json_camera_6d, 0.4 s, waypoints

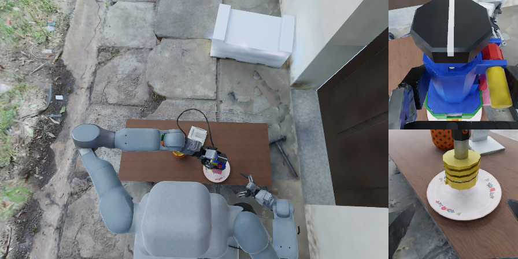R 234 296 1235, -71 -35 61, 59 -76 26, 100. L 138 168 1082, 76 41 50, -28 91 -31, 65. Camera 1529, 0 -31 -95
{"right": {"position": [0.234, 0.296, 1.235], "rotation": [-0.370, -0.547, -0.751, 0.594, -0.761, 0.261], "gripper": 0.100}, "left": {"position": [0.138, 0.168, 1.082], "rotation": [0.580, -0.096, -0.809, -0.281, 0.909, -0.308], "gripper": 0.065}}

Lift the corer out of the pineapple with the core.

{"right": {"position": [0.236, 0.297, 1.229], "rotation": [-0.374, -0.537, -0.756, 0.587, -0.768, 0.255], "gripper": 0.101}, "left": {"position": [0.142, 0.177, 1.094], "rotation": [0.580, -0.094, -0.809, -0.284, 0.908, -0.309], "gripper": 0.054}}
